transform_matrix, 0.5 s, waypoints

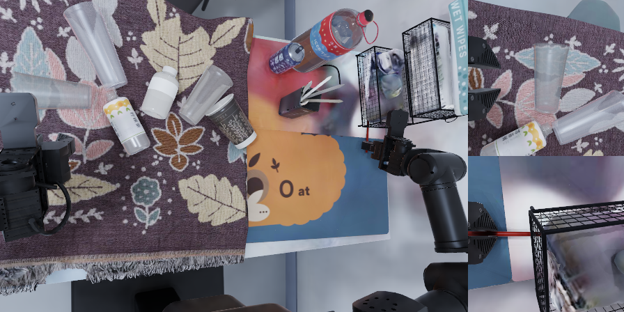R 382 -660 20, 20 -40 -89, -12 -92 38, 6. L 362 284 158, 31 2 -95, 7 -100 0, 27. Camera 299 195 859, 5 -39 -92, -2 -92 39
right matrix: 0.972 -0.117 0.205 0.382 -0.026 -0.916 -0.400 -0.660 0.234 0.383 -0.893 0.020; gripper: 0.006
left matrix: 0.947 0.070 0.313 0.362 0.066 -0.998 0.022 0.284 0.313 0.000 -0.950 0.158; gripper: 0.027

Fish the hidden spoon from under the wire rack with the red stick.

right matrix: 0.970 0.011 0.244 0.380 0.082 -0.956 -0.282 -0.652 0.230 0.293 -0.928 0.020; gripper: 0.000
left matrix: 0.947 0.070 0.313 0.362 0.067 -0.998 0.023 0.284 0.313 -0.001 -0.950 0.159; gripper: 0.028
